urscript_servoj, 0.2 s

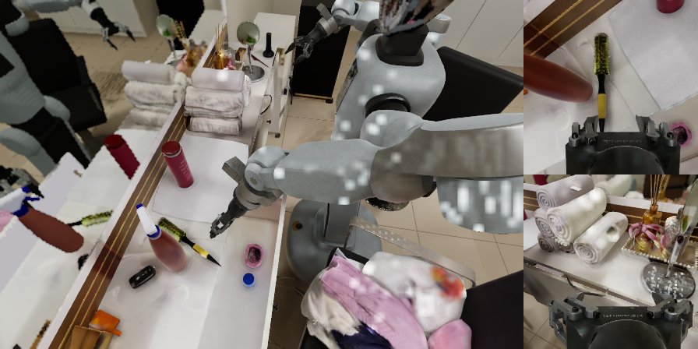R joints -144 47 110 122 53 -32 -50, 295 -445 467, 71 34 -61, 41 -91 -2, 102. L joints 68 38 -10 -129 -106 35 -18, 400 409 418, 46 16 -87, -40 -84 -37, 60. Camera 225 691 1111, 10 -58 -81, -99 -17 0
servoj([-2.5074, 0.8227, 1.9167, 2.1348, 0.9309, -0.5578, -0.8674]) # right
rq_move(0) # right
servoj([1.1886, 0.6626, -0.1708, -2.2601, -1.8503, 0.6046, -0.3073]) # left
rq_move(106) # left

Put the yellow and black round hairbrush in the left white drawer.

servoj([1.4900, 0.6335, -0.4854, -2.1279, -2.1026, 0.6119, -0.5521]) # left
rq_move(104) # left
